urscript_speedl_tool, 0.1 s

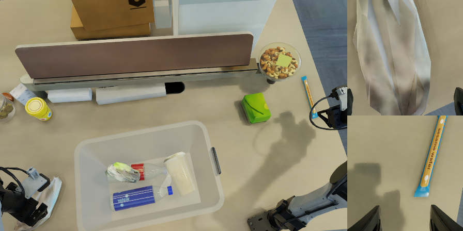R 554 836 372, -20 83 53, 94 1 35, 47. L -456 863 52, 2 100 -3, 87 -3 -50, 98. Camera 951, 0 92 39, 100 0 0

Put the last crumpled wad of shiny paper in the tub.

speedl(in_tool([0.000, 0.000, 0.000, 0.00, 0.00, 0.00]), a=5) # right
rq_move(129) # right
speedl(in_tool([0.001, -0.004, 0.067, -0.03, 0.00, 0.01]), a=5) # left
rq_move(1) # left
